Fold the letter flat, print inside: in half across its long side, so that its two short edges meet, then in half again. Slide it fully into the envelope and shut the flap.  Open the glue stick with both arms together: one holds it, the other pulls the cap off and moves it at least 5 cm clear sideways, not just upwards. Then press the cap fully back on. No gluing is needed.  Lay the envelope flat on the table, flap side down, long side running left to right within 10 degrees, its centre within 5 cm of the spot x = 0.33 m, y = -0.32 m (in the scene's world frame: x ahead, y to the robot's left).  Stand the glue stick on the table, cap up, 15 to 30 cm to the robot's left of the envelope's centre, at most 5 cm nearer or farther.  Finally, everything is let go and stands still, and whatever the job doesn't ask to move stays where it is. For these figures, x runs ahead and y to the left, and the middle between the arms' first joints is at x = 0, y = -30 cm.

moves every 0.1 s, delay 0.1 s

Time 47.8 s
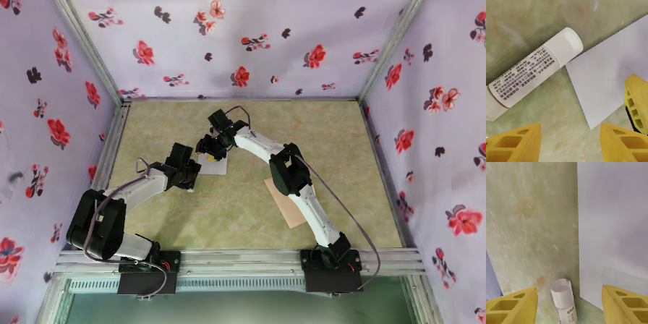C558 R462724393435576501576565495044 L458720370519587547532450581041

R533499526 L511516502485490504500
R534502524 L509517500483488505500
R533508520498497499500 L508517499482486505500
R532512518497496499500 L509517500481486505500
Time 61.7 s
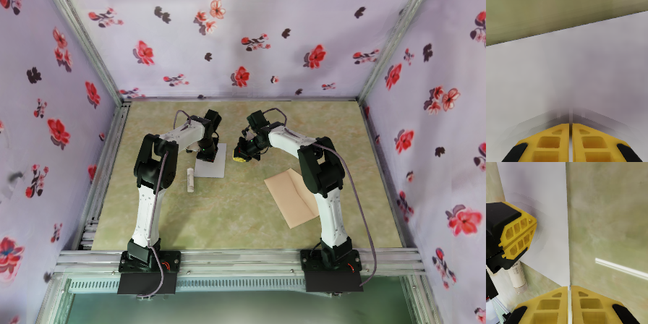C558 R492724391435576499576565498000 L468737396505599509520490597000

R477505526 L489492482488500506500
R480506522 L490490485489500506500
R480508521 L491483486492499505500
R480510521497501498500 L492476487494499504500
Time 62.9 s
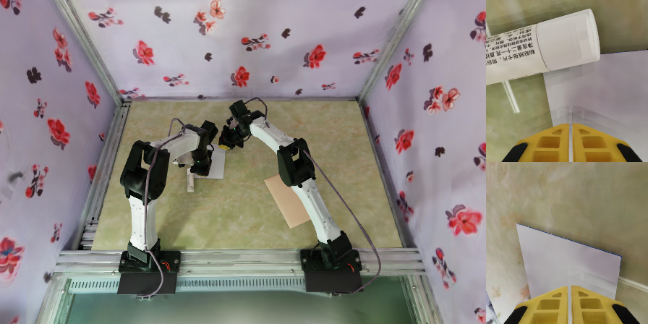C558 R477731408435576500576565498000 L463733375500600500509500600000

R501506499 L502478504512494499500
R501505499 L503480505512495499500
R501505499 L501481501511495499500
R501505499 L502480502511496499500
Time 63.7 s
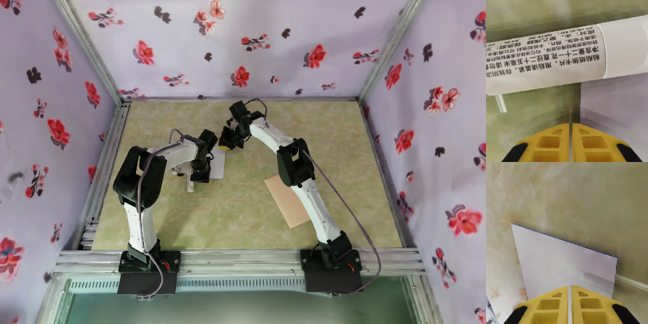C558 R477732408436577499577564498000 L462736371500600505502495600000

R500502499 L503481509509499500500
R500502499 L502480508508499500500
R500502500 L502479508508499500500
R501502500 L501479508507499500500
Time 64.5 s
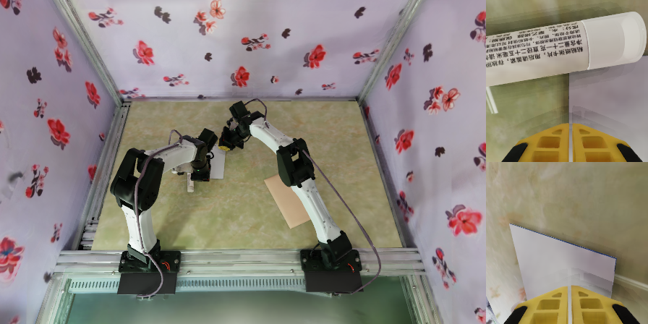C558 R477732407436577499577564497000 L463732373500599512501488599000

L500496502
L500499501
hold
R501501501 L502499502499500499540
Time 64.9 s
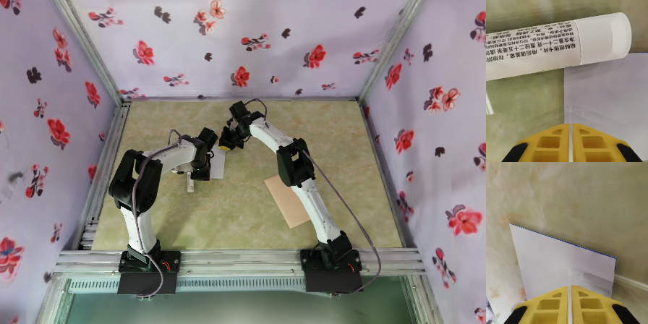C558 R477732407436577499577564497000 L463731373499599513501487599000

R502501502 L502500503499500499540
R503503505 L503502504499500500529
R505503508 L504505504499500500505
R505503509 L504507504
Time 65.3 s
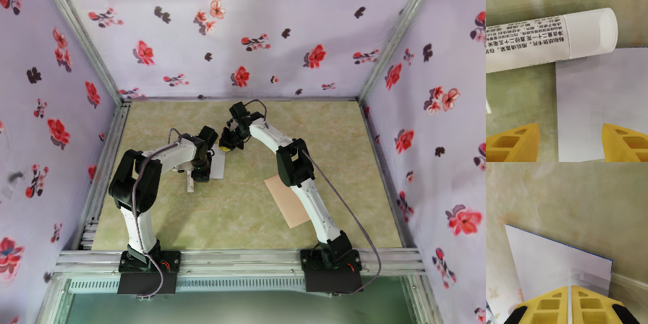C558 R477735407437577498577563496000 L464730375500599515501485599043

R503500508 L505510504
R503499507 L504515503497501501500
R503501507 L503519501496501501500
R503501507 L501518500496501501500
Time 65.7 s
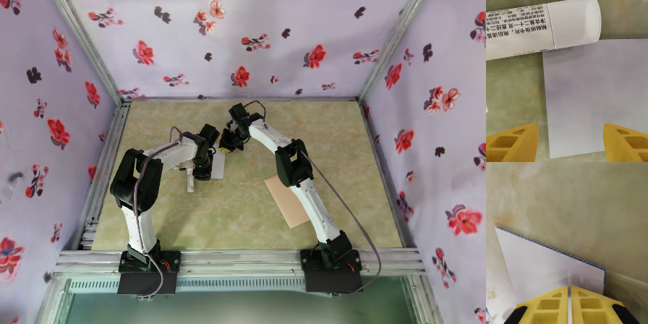C558 R477736407437577497577563497000 L465730376500599515501485599043

R503503507 L501518500
R503504507 L502518501
R503505507 L502518501
R503505507 L502519502
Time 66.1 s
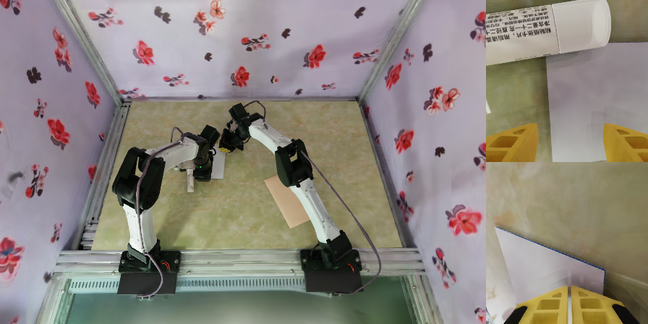C558 R477736407437577497577563497000 L465732376500599514501486599043

R503505507 L502519501
R503505507 L502519501
R503505507 L501519500
R503505506 L501519499
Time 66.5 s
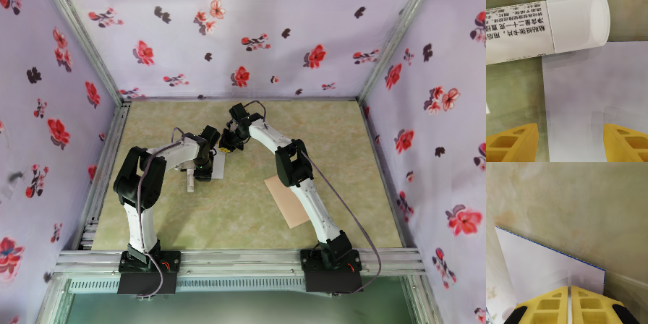C558 R477736408436577497577564497000 L465733377500599514501486599043

R503505505 L501518498
R503505504 L500518497
R503505503 L500517497
R503505502 L500517497
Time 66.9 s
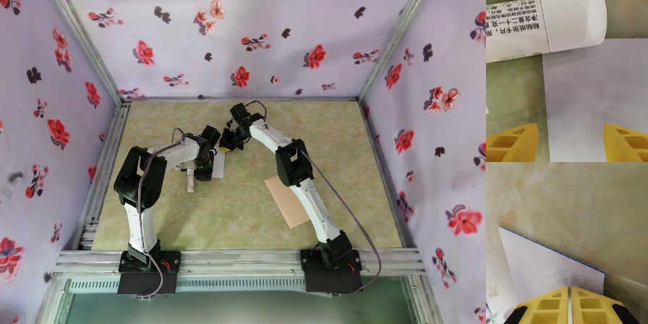C558 R476736408434575498576566499000 L465733377500599515501485599043

R503505502 L499515496
R503504501 L499510496
R503504501 L500505498
R503504501 L500503498
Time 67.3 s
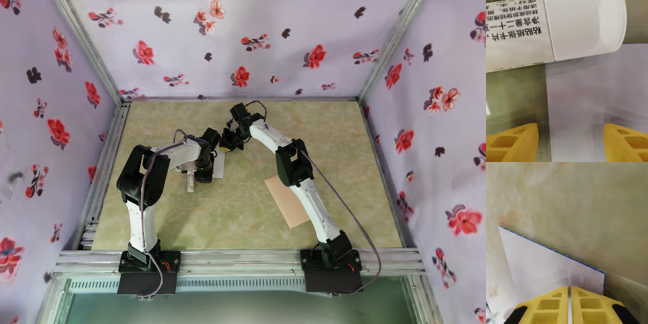C558 R476736408434575498575566499000 L465736377499599513501487599043

R503504501 L500503498
R502504501 L500503500
R501503501 L500502503
R501503500 L500502506
R501502500 L500502508
R501502500 L500501511
R501502500 L501501512
R501502500 L500500512
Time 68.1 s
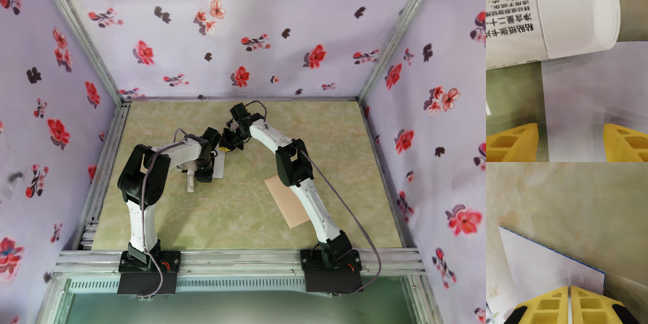C558 R476736409434575498575566499000 L466736378499599513501487599043

R501503500 L499500510
R501502500 L499500509
R501502500 L498500507
R501502500 L498500507
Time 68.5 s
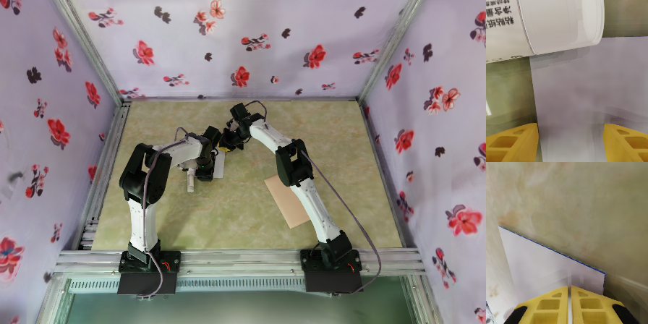C558 R476736409434575498575566499000 L466736379499599513502487599043

R501502500 L498501507
R501502500 L498501507
R501502500 L498500507
R501502500 L498500507
R501502500 L498499507
R501502500 L498498507
R501502500 L498495507
R501502500 L498491508
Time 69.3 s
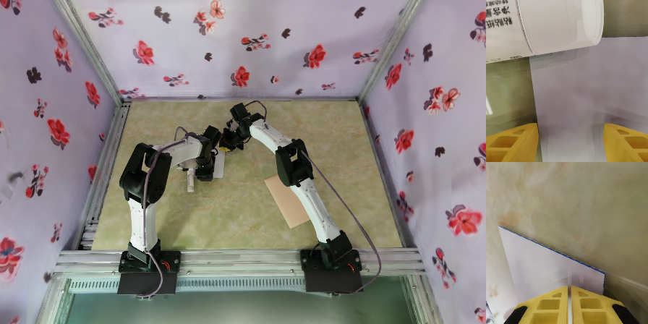C558 R476736409434575498575566499000 L466736379500599512502488599043

R501502500 L498485509
R501502500 L499479510
R501502499 L499472513
R501502498 L500468515503500499500
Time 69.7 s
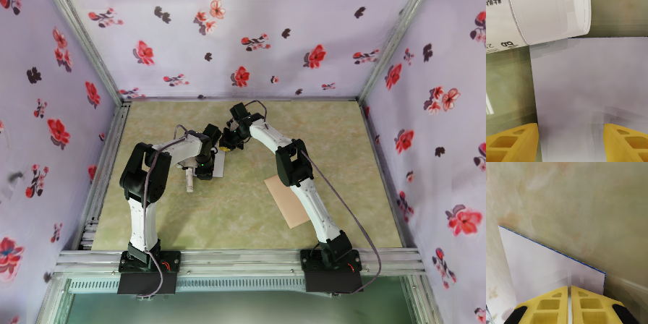C558 R476736409435576499576565499000 L466734380499599511502489599043

R501502497 L499467519508499499500
R500502496 L500467523514499499500
R500502496 L500467525521500498500
R500502496 L500463528529500498500
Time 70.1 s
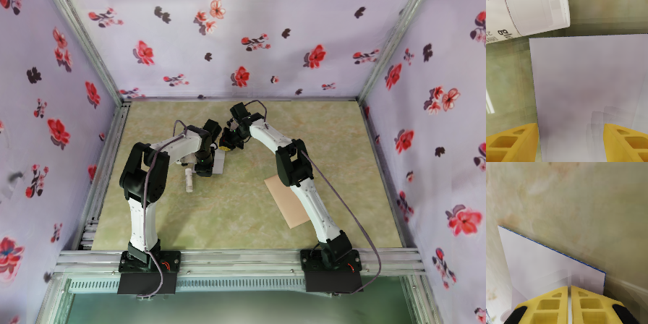C558 R477736410435576500576565499000 L465731381499599512502488599043

R500502495 L501460532533500498500
R500502495 L502460537533499498500
R500502495 L504463544530500498500
R500502494 L504467544526500499500
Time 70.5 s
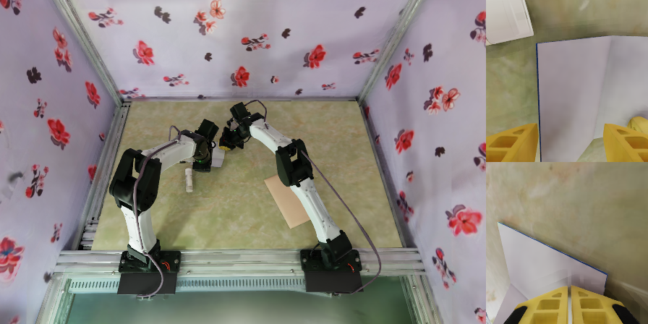C558 R477736410435576501576565500000 L464725388500594535501465594043

R500502494 L503471533520500499500
R500502494 L500476529516500500500
R500502494 L500479527514500500500
R500502494 L500482526513500500500
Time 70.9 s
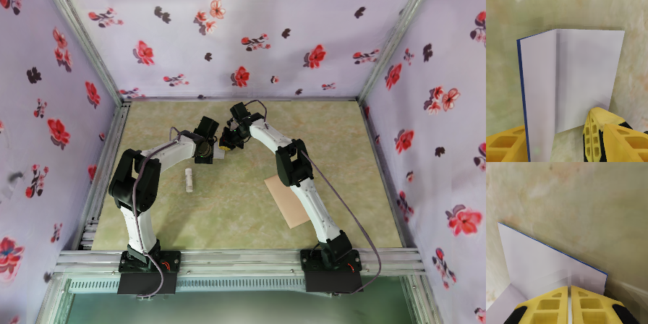C558 R477736410435576501576565500000 L466722395500588547501453588043

R500502494 L500484525512500500500
R500502494 L499486523511500500500
R500502494 L498488522509500500500
R500502494 L497489522509499500500
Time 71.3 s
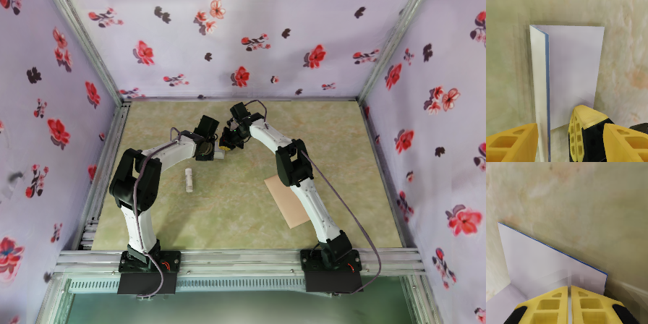C558 R477736410435576501576565500000 L466721399501586552502448586043

R500502494 L498490522508499500500
R500502494 L499488522509499500500
R500502494 L499486519508499500500
R500502494 L499483518508499500500
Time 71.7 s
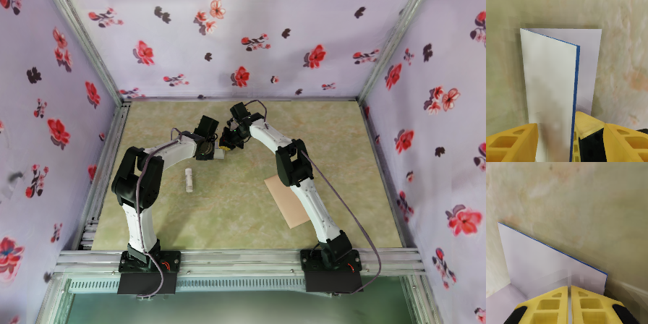C558 R477736410435576501576565500000 L466723401501585553502447585043

R500502494 L499482516508499500500
R500502494 L499482516508499500500
R500502494 L499483515507499500500
R500502494 L499483515507499500500
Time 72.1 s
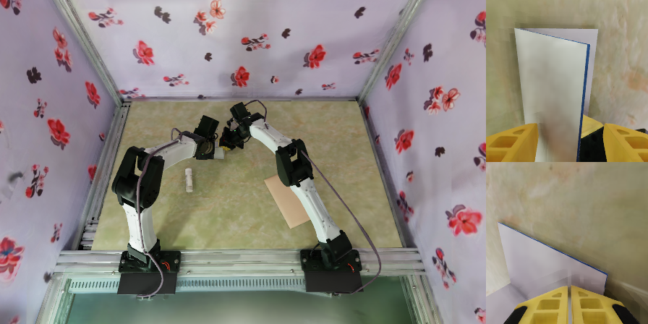C558 R477736410435576501576565500000 L466722402501584554502446584043

R500502494 L499485513506500499500
R500502494 L499490508504500500500
R500502494 L499494503
R500502494 L500496501
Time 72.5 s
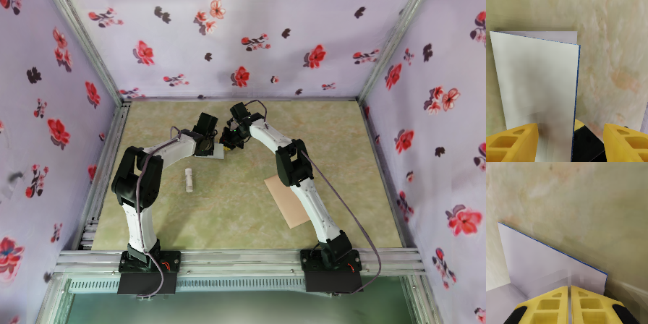C558 R477736410435576501576565500000 L465719405500582557502443582043

R500502494 L501497501
R500502494 L501497500
R500502494 L501497500
R500502494 L501498499
R500502494
R500502494
R500502494
R500502494
R500502494
R500502494
R500499494
R500495494
R500488495
R500481495
R500474494
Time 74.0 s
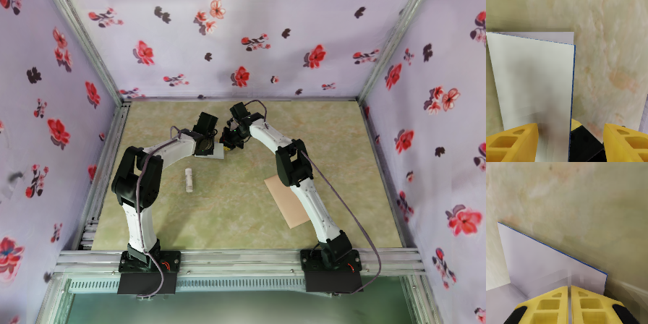C558 R477736410436577500577564499000 L466719405500582558502442582043

R499468494
R497465495499498503500
R494463496500498505500
R493466496500498505500
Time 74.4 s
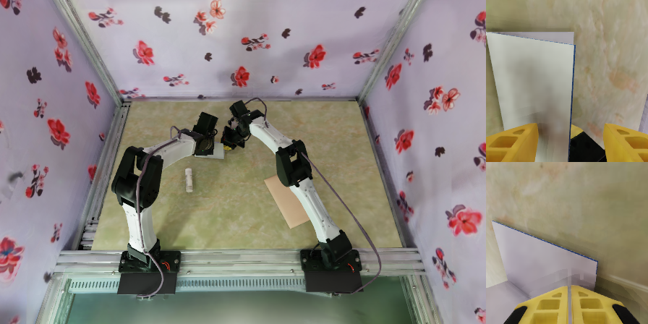C558 R478734410439580499580561497000 L466719405500582558502442581043

R493470496500498506500
R493471497501498506500
R493473497501498506500
R493473497501497506500
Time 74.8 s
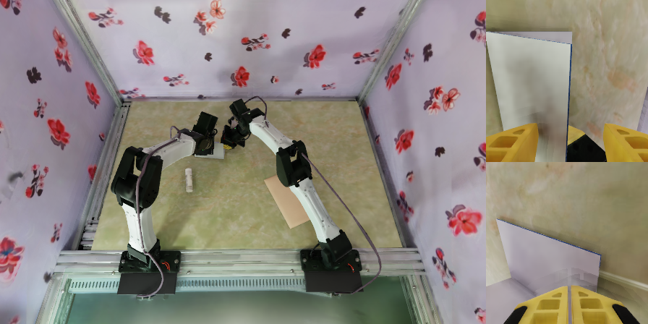C558 R479733410440580499580560496000 L466718405500581558502442581043

R492473497501497506500
R492473498501498507500
R492477497501498506500
R494481497501498505500
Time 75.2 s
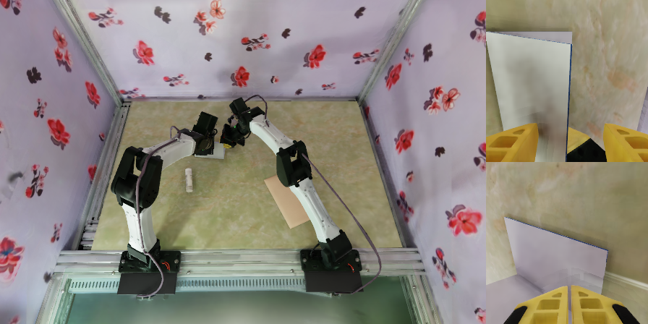C558 R478731409439579498579561497000 L466718405500581558502442581043

R495483498501498504500
R496484499502499503500
R497485500502499502500
R498486501
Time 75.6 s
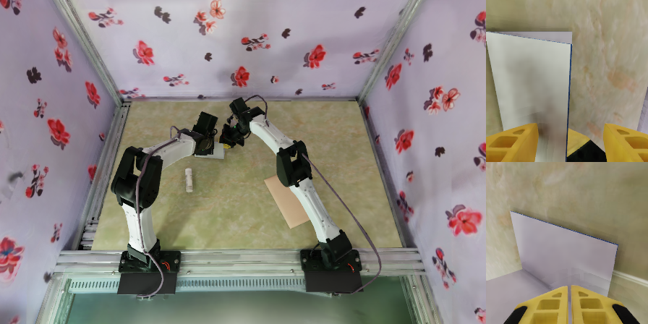C558 R477729409437577497577563497000 L466718405500581558502442581043

R499491501
R500495501
R500498501
R500498501
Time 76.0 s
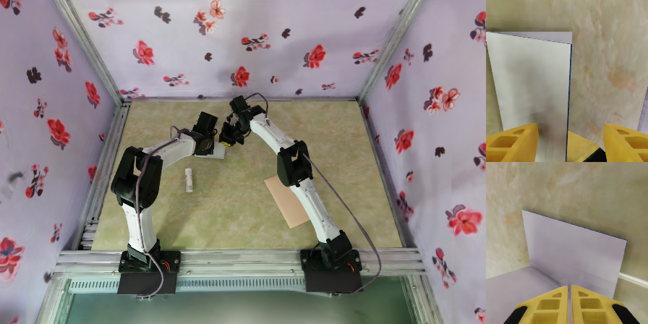C558 R477727409436577497577564497000 L466718405500581558502442581043

R500498501
hold
hold
hold
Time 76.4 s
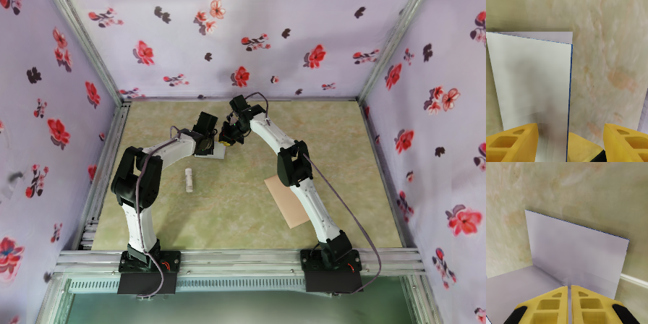C558 R477726409436577498577564498000 L465719405500581558502442581043

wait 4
R504501501 L500501501
R508500501
R517497500 L500500503501500500500
R527496499 L500500505
R536495502 L501503509503500499500
R540495506 L501506513504500499500
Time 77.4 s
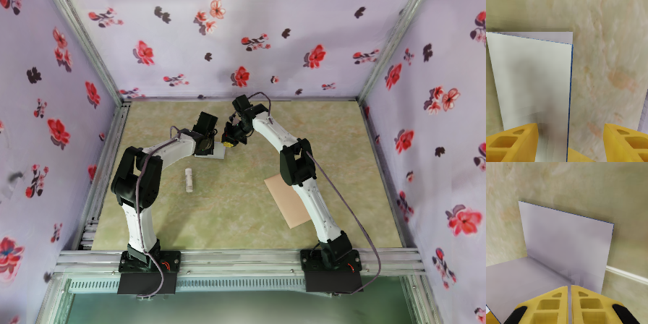C558 R483724407438578496578562497000 L465719405500581558502442581043

R542497507503500503500 L501512519506500499500
R542500504503500503500 L501519523507500500500
R535502502502499503500 L500529523506500500500
R527502503502498503500 L498538520505500501500
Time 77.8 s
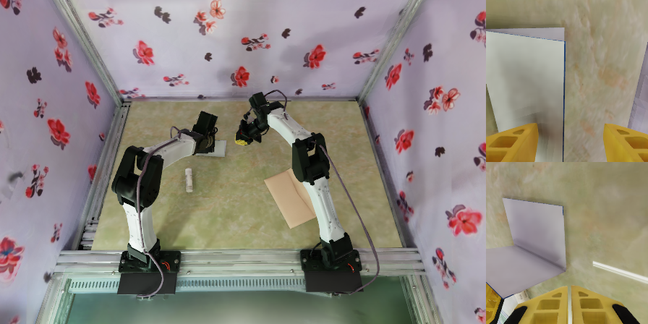C558 R498722408438578498578562495000 L467719410502578563500437578043

R514502503503498503500 L497539515504502503500
R507505499501498502500 L496539510503503504500
R502505498 L496533506502508508500
R500504499 L495527504501512511500
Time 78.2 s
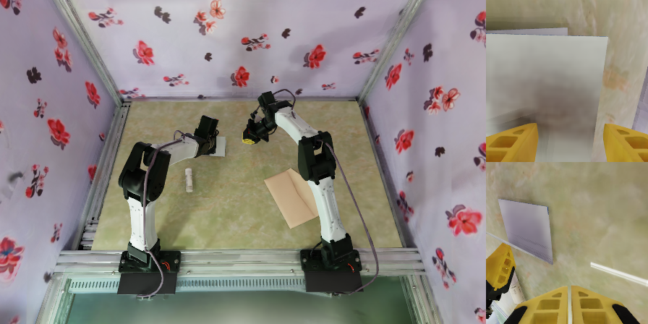C558 R502722409437578498578563497000 L467726412502576565503435576043

R500504500 L495521502501517514500
R500504500 L495519500501520516500
R500504500 L496520497500523518500
R501505500 L497518496499524518500
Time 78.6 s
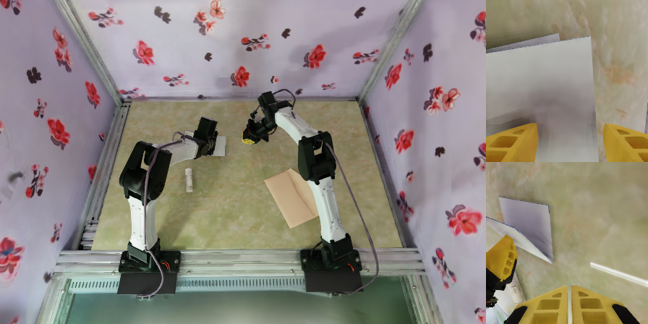C558 R501722409436577498577564498000 L466727413503575566523436573043

R501504500 L498515497500525518500
R501502501 L498513497500525517500
R501500502 L498512497500525517500
L499509497501525517500
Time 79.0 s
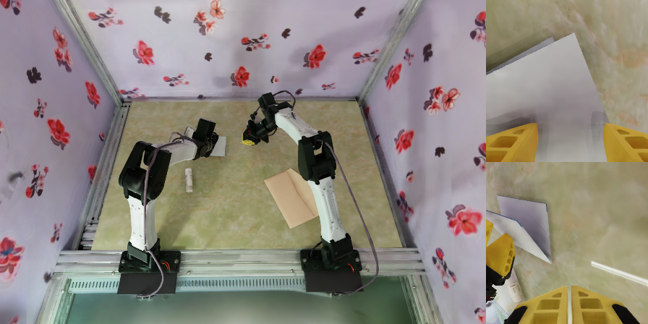C558 R502723409436577498577564498000 L465729412505577564548442566043

L499508497501526517500
L499507496501526517500
L499506496501526517500
L499506496501526517500
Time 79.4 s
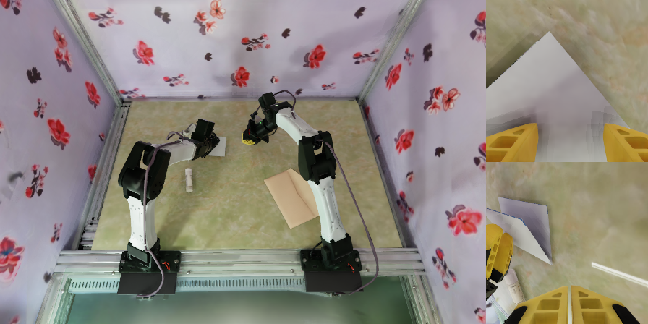C558 R502723409436576498576564498000 L465730411507577563570451552043

L499507495501526517500
L498508494501526517500
L497508493500526517500
L497508494500525517500
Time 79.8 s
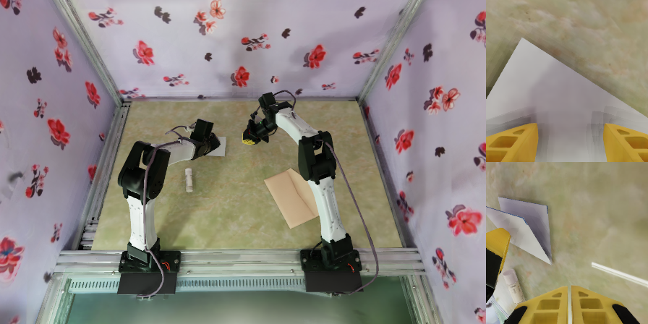C558 R502723409436576498576564498000 L465731410509578561587464534043

L498507494500525517500
L498507494500526517500
L498507494500526517500
L498507494500526517500
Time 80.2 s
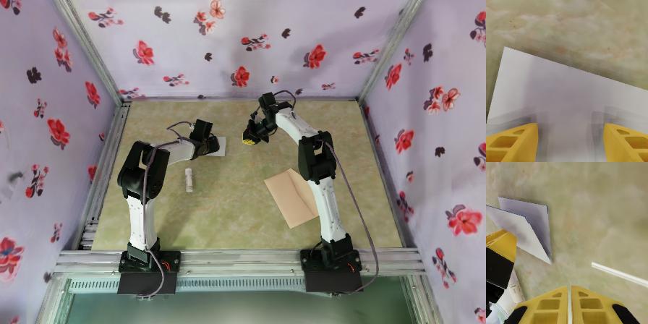C558 R502723409436576498576564498000 L465732409509580559597479513043

L498507494500525517500
L498508494500525516500
L499509495500522514500
L499511496500519511500
